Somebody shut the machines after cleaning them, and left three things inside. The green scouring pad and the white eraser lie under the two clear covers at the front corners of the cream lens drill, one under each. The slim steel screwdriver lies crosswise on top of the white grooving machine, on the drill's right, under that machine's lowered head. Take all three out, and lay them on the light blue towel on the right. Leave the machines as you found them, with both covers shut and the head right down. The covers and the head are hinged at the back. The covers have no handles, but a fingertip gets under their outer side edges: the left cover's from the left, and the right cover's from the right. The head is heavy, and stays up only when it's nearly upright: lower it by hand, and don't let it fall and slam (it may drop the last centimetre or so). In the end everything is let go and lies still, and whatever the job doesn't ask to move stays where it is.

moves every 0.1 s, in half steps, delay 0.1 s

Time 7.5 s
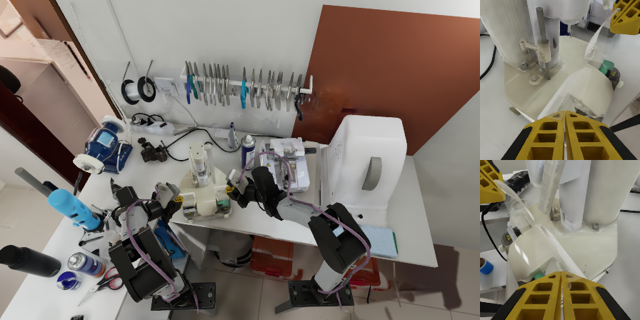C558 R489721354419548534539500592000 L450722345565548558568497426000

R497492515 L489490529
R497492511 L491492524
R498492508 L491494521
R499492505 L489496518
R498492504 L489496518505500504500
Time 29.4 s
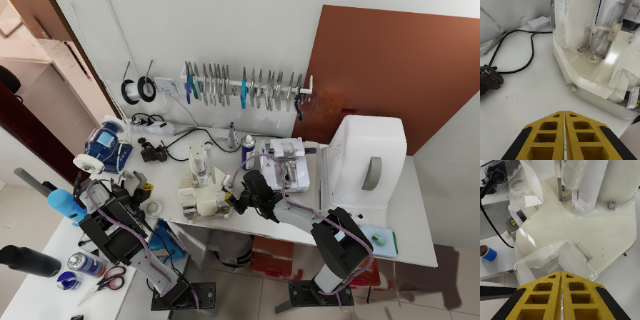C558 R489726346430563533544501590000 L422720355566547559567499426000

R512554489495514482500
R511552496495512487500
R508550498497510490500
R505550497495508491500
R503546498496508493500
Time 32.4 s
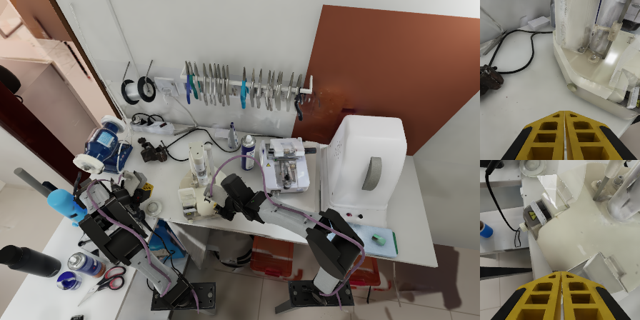C558 R478724338440576526528489595000 L422720355566547559567499426000

R460500479506460462514
R453498483509460463509
R447500491509460463516
R449506495507462464508
R470508496504470470506
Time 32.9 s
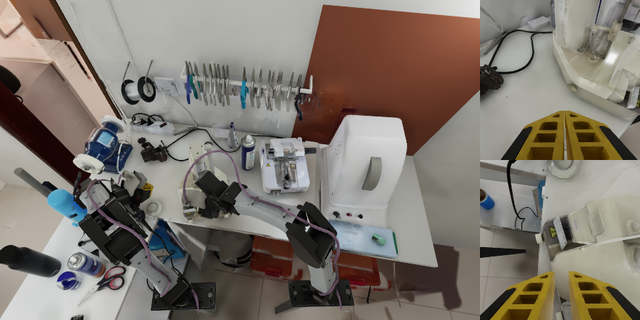C558 R463724337450585517502481598017 L422720355566547559567499426000

R485512497503474473510
R493512495503476473510
R483506498503478477506
R488506495503482482500
R501510495501488486500
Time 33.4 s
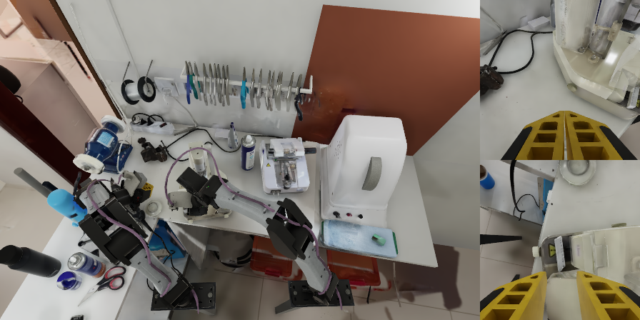C558 R456727338458590514487479597027 L422720355566547559567499426000

R508514498499492489500
R505514501500494493500
R502512503500496496500
R502506503
R500506504
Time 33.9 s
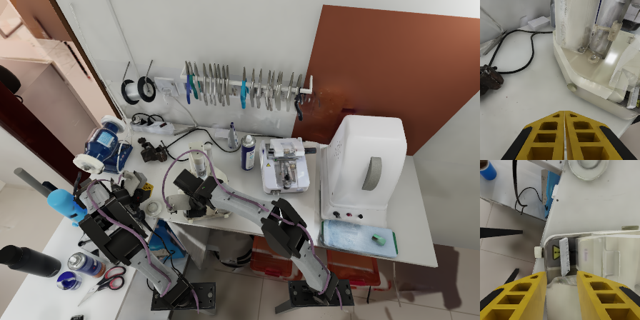C558 R457730337461591512484481597027 L422720355566547559567499426000

R499510505
R499508505
R500506504
R502502503
R502500503
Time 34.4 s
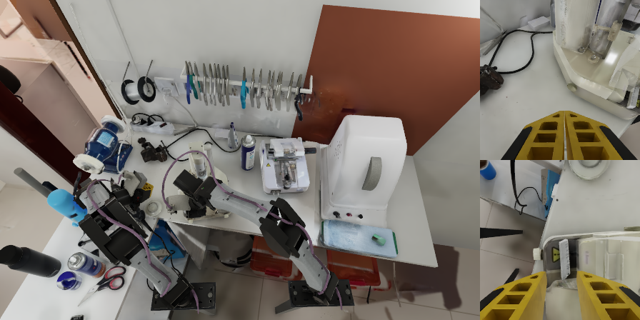C558 R456731338461591512484480597027 L422720355566547559567499426000

R502500503
R504500502
R502500503
R502496503
R502496503
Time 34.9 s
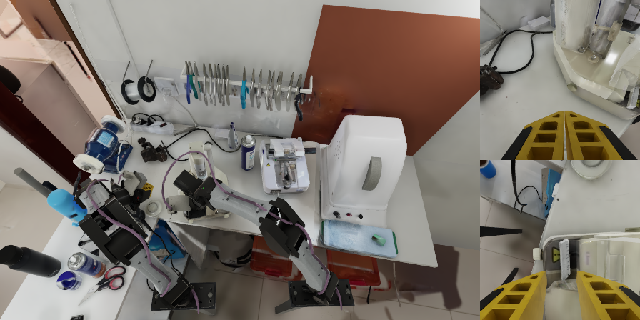C558 R456732338461591512482480596027 L422720355566547559567499426000

R503496501
hold
hold
hold
hold
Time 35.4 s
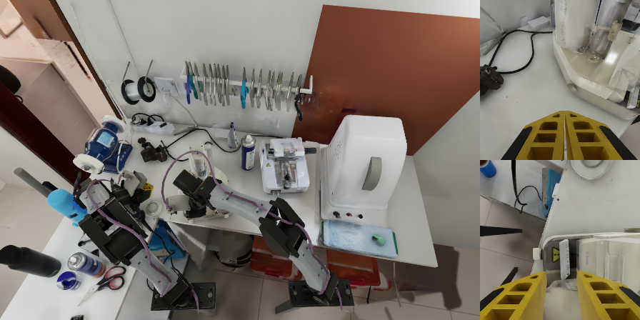C558 R456731338461592512482480596027 L422720355566547559567499426000

hold
R495508503
R492516507500498500500
R489526509
R487532510500496500500
R487528510
R484520509
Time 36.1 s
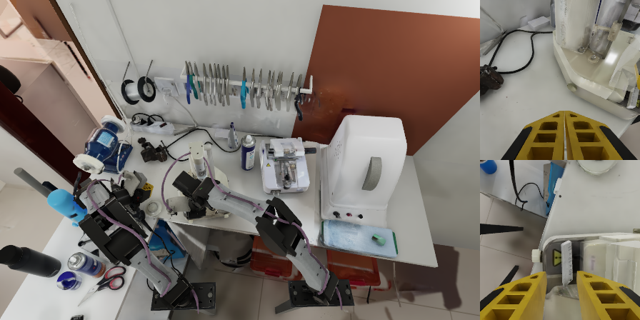C558 R456736338464593510480482596027 L422720355566547559567499426000

R485512511503498505500
R485508511502498508500
R486510508501498506500
R488516507
R491518505
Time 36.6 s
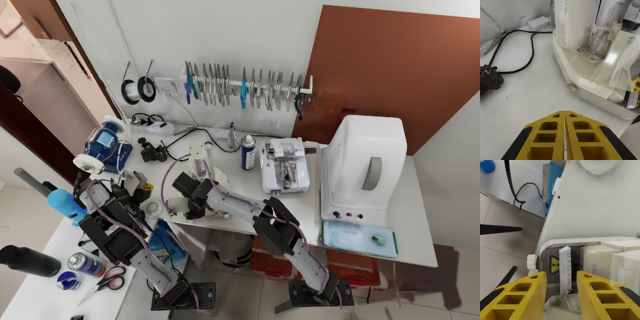C558 R455738339463592511480481596027 L422720355566547559567499426000

R491518505
R493510504
R493508504
R495506503500500504495
R495506503500500504495
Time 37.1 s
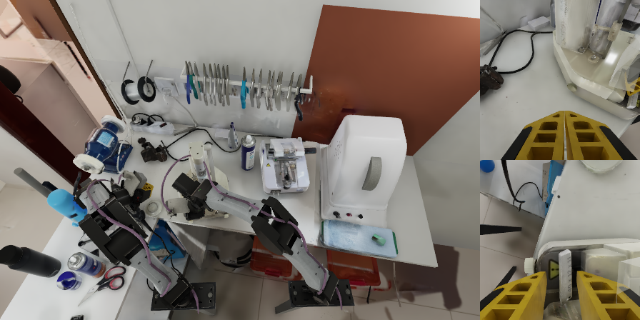C558 R454739339463592511480480596026 L422720355566547559567499426000

R497506502499500503494
R498508501499500503494
R500508500498500501494
R502508499498500501494
R502506499498500501494
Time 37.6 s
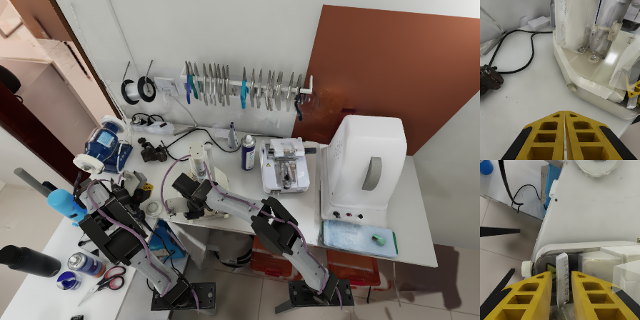C558 R453739339461591511480479596016 L422720355566547559567499426000

R502506499497500499494
R502502499500500500495
R499500498500500500495
R499500498500500500495
R499500498500500500495
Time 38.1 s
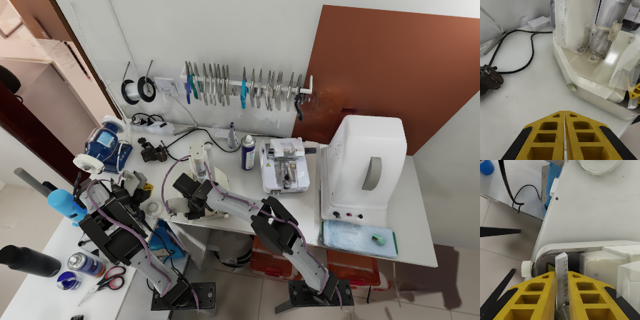C558 R454740339461591511480480596010 L422720355566547559567499426000

R499500498500500500507
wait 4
R502486496
R504472495
R519450485
R533428472500504500500
R575406446500512500500
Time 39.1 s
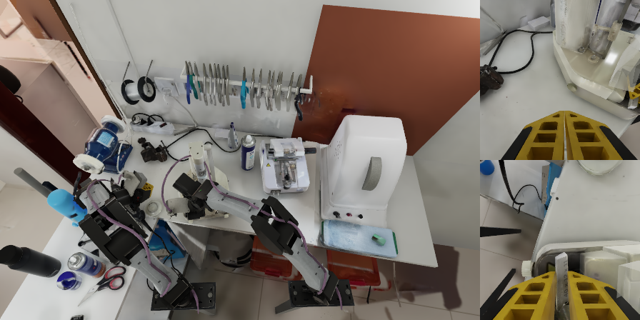C558 R455740338461592510480481596010 L422720355566547559567499426000

R609386429503520501500
R648396432502528499500
R648412457506532503500
R652444480506534503500 L519500505
R660468498505536501500 L537500509
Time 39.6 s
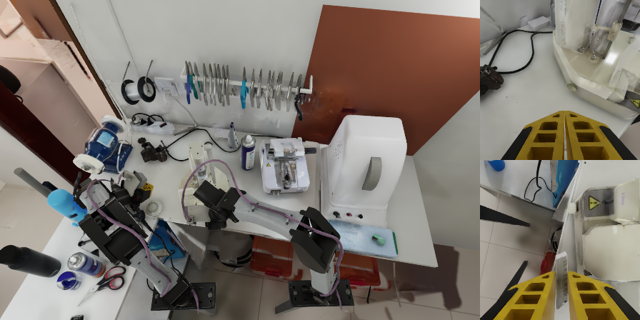C558 R481726324464592512490483598010 L422720355566547559567499426000

R667474510508538502500 L563498514
R666472509509536504500 L579488526
R664468505510534506500 L578484532506502506500
R663470504509532504500 L564486535506500506500
R668478496507528500500 L548490532506496506500
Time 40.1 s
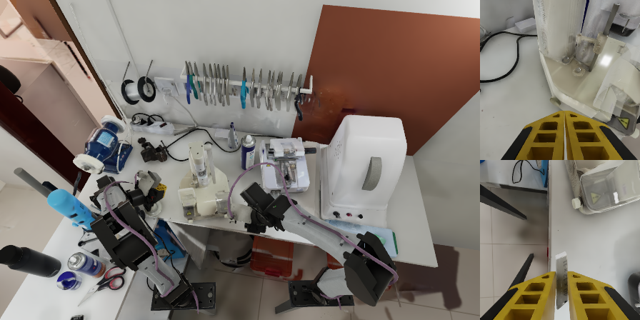C558 R516723325468592524517481597010 L436721356567547557566496425000

R669486486502524499500 L544494528505496504500
R669490477499520498500 L543494524506496506500
R667492474499518498500 L541492523507498508500
R663496467499514498500 L533492509507498508500
R658500463497510499500 L522490494508498507500
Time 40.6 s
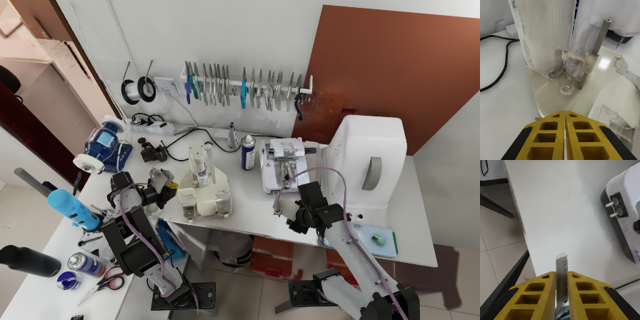C558 R554721326475591534542478588009 L445722357567548557567494426000

R650510460496506500500 L518492476507498505500
R643516460497504502500 L523496464505500504500
R637526461499502503500 L524500454
R634530465501504502500 L524504449
R634532472504504500500 L523510448
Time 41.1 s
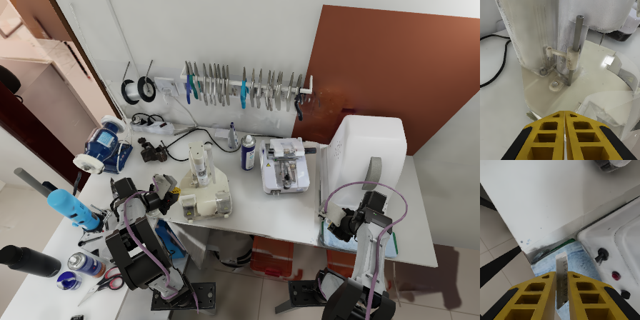C558 R589727319482592534561483577009 L448722350564549559569496428000

R637530482508506498500 L520514447505506501500
R630528495512506493500 L514522453507506500500
R624530503513506490500 L514526460508506502500
R587536508511500491500 L514530469510506501500
R562538511509496492500 L513532479511506503500
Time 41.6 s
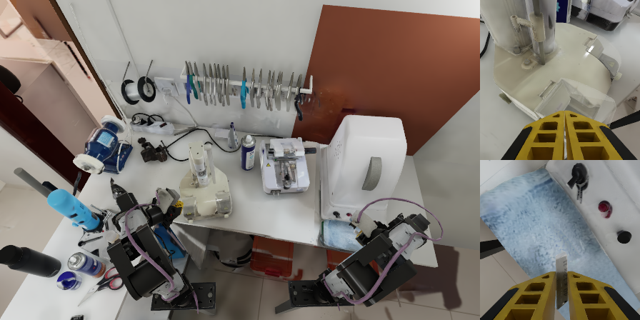C558 R614738315484592536570485570009 L450729339565550557569492428000

R537532513509494492500 L507528492514506504500
R526528513508494493500 L504526502515506505500
R516524507506496494500 L502524508512506505500
R506522503 L502522508511504503500
R501510502 L502514508510504501500
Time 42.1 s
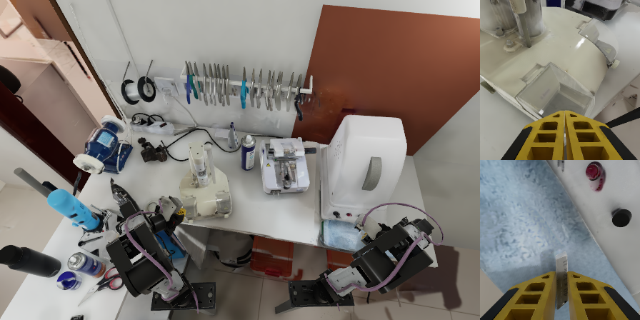C558 R620746317487591539567480571009 L451735337565550557568495427000

R500502500 L504510507510504501500
R497496499 L502504508510504501500
R494496497 L504502507508504502500
R491496496500500504518 L504502507507504500500
R491496496501500506518 L504502507507504500500
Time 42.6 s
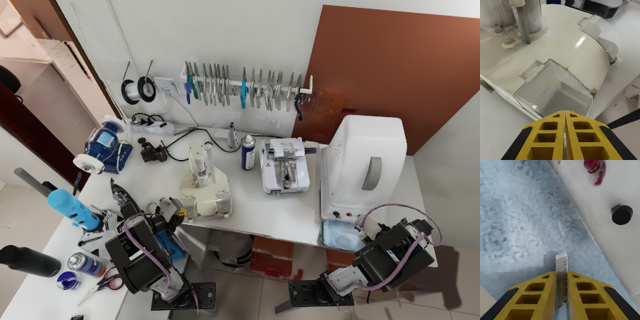C558 R621746317488591539567478571016 L451736337565549558568496427000

R491496496500500504512 L504502507505504501500
R491498496 L501504506506502503500
R492498498 L499504503
R495498499 L499504503
R496498498 L498506501
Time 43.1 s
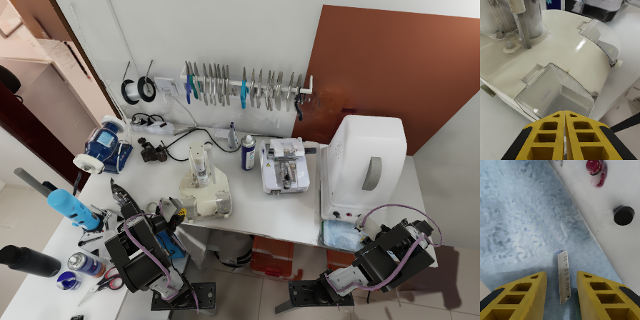C558 R620746317486591540567479571027 L451735338566546559568498426000

L498506501
L498506501
L496506500
L496506500
L497506499
L497506499
L497506499
L497506499
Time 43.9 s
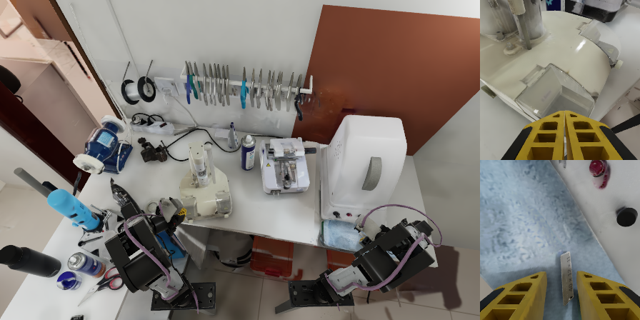C558 R620746317486591539567479571027 L451735338566545560568498426000

L497506499
L498506501
L497506499
R501494502 L493498500
R501488502 L489492497
R500476500 L485484495495500503514
R500466500 L482476492495498503506
R497450502 L476464491497496502505
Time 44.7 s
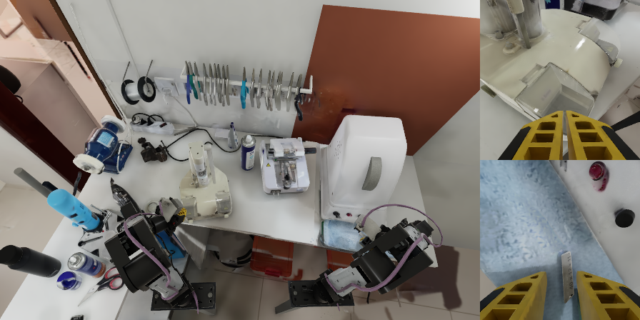C558 R619744316486591539567480571027 L451735338566548558567498426008

R497438502 L472454491
R477430504503496498500 L461430492494484501531
R458426503505492497500 L450414494488472502530
R414426510515482494510 L441404494482462505540
R377428519524474489510 L439406494477456504530
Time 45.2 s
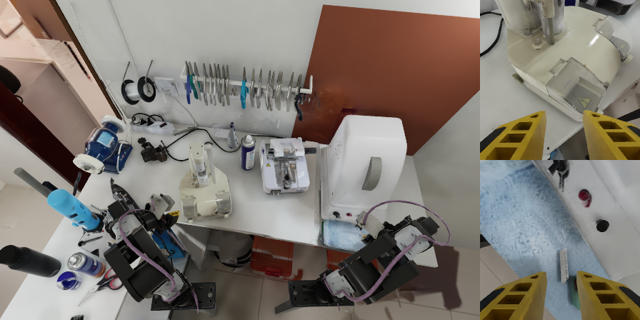C558 R615731316490590543564472572031 L440726338554555564575503434046

R349438522528468489513 L447420491474456499538
R343444523529468490508 L455434489475460496524
R359446535527472491511 L468448488478466494521
R372450543527476491507 L476456491484474493510
R404456566525482491507 L490466490491482492505
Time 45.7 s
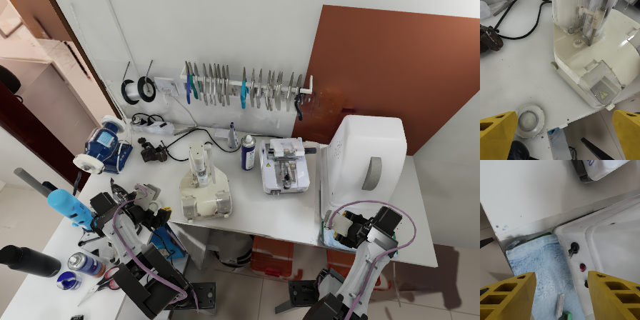C558 R582717322485580559535449578050 L430716338536567565588499452094

R438460589525488488500 L498470492496488493500
R479464625526494485500 L503474494500494493500
R504460652531496482500 L505470497504496495500
R520452680539492480500 L505470497505498497500
R524434700547486478500 L503470498505498497500
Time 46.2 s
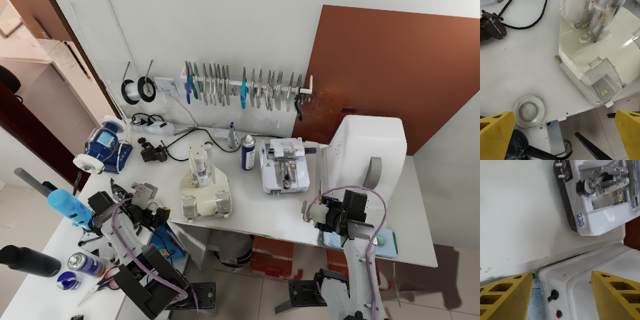C558 R571717338479577560519443580053 L429716337535569564590495456094

R525426705553482476500 L504472500505498497500
R519420703555478475500 L504480502505500497500
R511426680552478477500 L505490501
R504434661545478479500 L505496501
R498442626538480483500 L504496502
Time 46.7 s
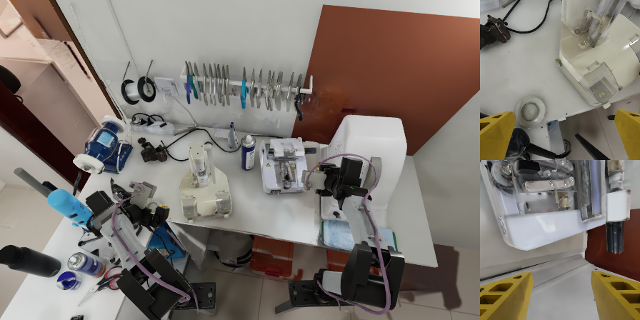C558 R575712370478567571504428569053 L429713337534567565590496457094

R497448600533484486500
R496456569527488491500
R496464549520492495500
R493468536516496496500
R496470532514498497500
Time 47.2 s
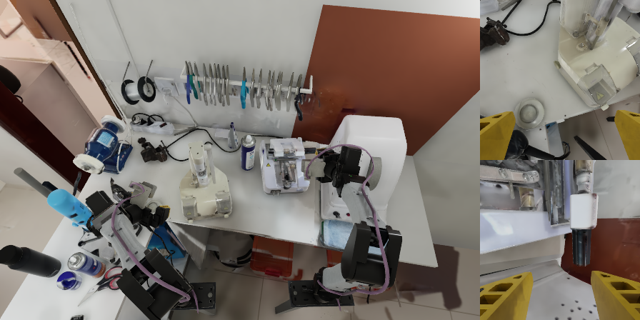C558 R575709379476562575497423563053 L430712337535567566590495457094

R497472532514498497500
R497474532514498497500
R497478527512498498500
R498486517508500498500
R500492509
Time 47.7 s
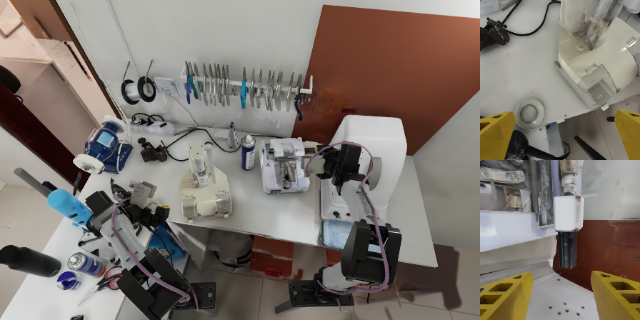C558 R574706382476558578495419559053 L430712337535567566590495457094

R502498503
hold
hold
R502504499
R502504499
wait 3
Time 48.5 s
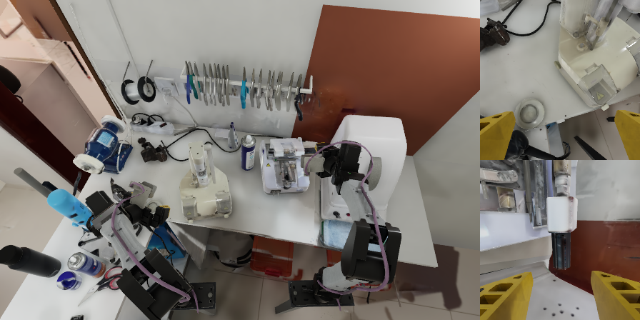C558 R575706383476558578495419558053 L430712337535566566590495457094

R499506505
R497510511
R494516522
R493518532
R492516539
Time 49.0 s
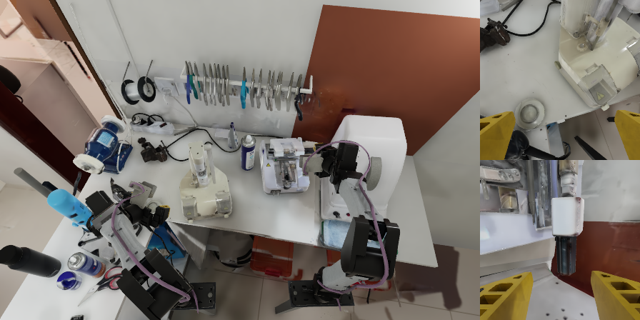C558 R574709385476559577494420560053 L429712337535566566590496457094

R493514541
R497506532505504501500
R498502529505504501500
R499500526505504501500
R497502527
